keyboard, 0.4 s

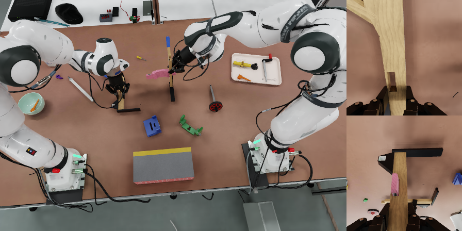R -24 866 675, -66 75 -7, 10 0 -100, 31. L -319 1012 594, 1 96 -28, 100 0 6, 31. Camera 1050, -1 91 42, 100 1 0

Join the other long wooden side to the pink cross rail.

R> x31 L> r7 x31
